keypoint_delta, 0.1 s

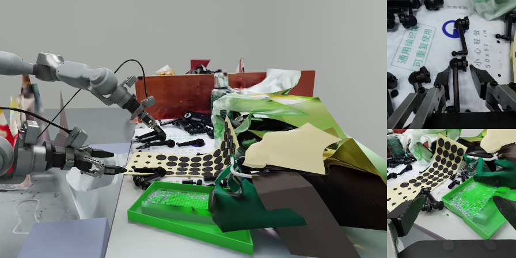R -189 375 825, 82 30 48, 50 2 -87, 100. L -115 455 1261, 68 73 6, 25 -15 -96, 29. Camera 505, 0 32 95, 100 0 0

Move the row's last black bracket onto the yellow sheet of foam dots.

L549489498504497506496499513
